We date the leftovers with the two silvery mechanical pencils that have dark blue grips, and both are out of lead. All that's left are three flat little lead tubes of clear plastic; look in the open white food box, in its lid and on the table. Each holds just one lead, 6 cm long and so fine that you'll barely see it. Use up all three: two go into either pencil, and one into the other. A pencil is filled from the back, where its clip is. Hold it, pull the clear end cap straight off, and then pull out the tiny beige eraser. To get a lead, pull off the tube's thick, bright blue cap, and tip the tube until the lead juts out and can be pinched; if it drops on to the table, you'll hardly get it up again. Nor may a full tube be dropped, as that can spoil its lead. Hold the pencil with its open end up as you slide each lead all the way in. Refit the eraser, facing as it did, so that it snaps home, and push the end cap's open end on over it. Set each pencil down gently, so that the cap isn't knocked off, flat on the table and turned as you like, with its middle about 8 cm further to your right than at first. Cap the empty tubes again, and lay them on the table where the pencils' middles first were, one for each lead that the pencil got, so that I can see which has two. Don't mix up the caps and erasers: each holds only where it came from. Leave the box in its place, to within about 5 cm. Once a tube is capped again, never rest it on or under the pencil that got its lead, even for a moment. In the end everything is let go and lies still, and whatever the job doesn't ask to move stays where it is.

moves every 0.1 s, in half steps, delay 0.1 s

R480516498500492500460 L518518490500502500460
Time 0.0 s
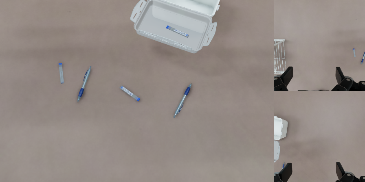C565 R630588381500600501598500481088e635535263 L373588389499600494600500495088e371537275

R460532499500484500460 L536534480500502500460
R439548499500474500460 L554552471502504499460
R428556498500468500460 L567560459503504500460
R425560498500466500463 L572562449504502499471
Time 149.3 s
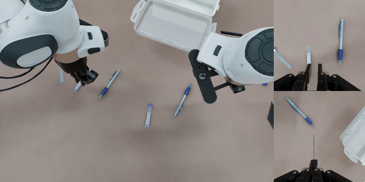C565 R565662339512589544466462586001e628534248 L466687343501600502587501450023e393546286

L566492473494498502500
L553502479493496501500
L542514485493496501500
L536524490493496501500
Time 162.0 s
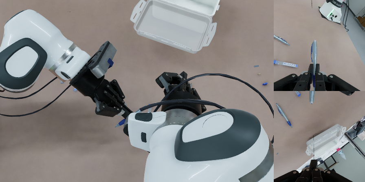C565 R532641323516552584425451545001e616536248 L503671309571554455482452414008e353588321

R479522491 L515488511493498495500
R487514490 L513490512493496495500
R494506492503502495500 L512492511493496495500
R495504491503502495500 L508496506495498497500
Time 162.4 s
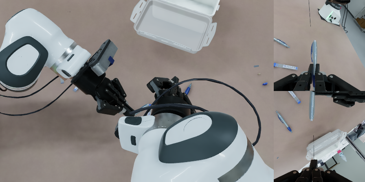C565 R528645322517553583425452546001e611537253 L504670310572552454481452414008e352590321

R495504491503500495500 L506498500495498497500
R494506490503500495500
R494508490503500495500
R496506493503502495500
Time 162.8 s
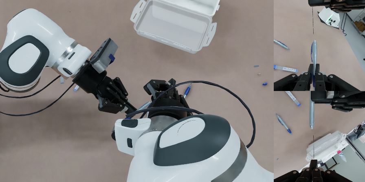C565 R527647321516553583425452545001e610538254 L505670310574549454481450416008e352592322

R500502494503502495500
R502500496503502495500
R505496496503500495500
R506494495503500495500
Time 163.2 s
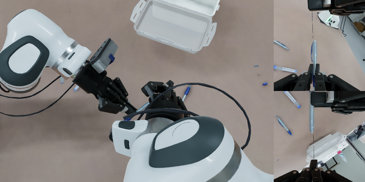C565 R526648321517553583425452546001e608539256 L505670310574549453481449416008e352593322

R507494496503500495500
R506496495
R506498498
R503500500
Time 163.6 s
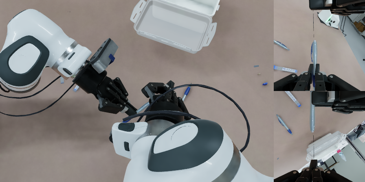C565 R526647320518552584425452545001e608539255 L505670310574549454480450416008e352593322

R504500502
R503502503
R503502503
hold
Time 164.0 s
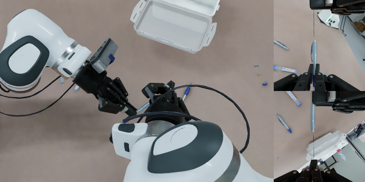C565 R526647320518551584425452545001e608539255 L505670310574549454480450416008e352593322

hold
hold
hold
hold
